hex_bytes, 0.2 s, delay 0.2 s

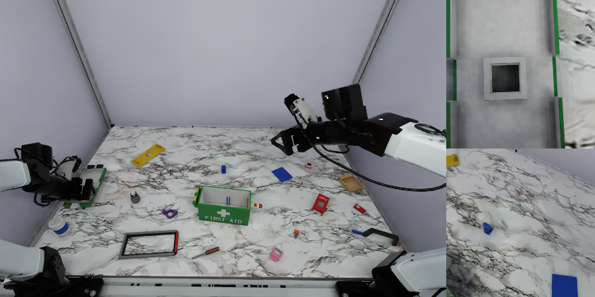R 189 378 510, -50 56 66, 80 1 60, 95. L -472 589 455, -1 88 48, 100 -2 6, 95. Camera 643, 1 65 76, 100 -1 0

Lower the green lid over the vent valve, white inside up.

8008008008008008000008017FD8147F47FD7FB000
